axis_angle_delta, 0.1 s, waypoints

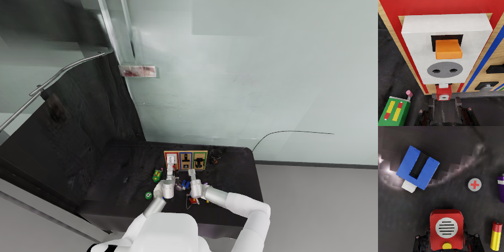R 388 -73 23, 17 4 -98, 24 -97 1, 50. L 535 83 100, 79 6 -61, 9 -100 2, 37. Camera -41 -64 1186, 67 5 -74, 8 -100 1

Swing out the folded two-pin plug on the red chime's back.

right position: -0.2 0.0 1.3; rotation: -0.50 0.60 0.62 0.8; gripper: 3.6
left position: 0.0 0.0 0.0; rotation: 0.95 -0.18 0.26 0.5; gripper: 3.8
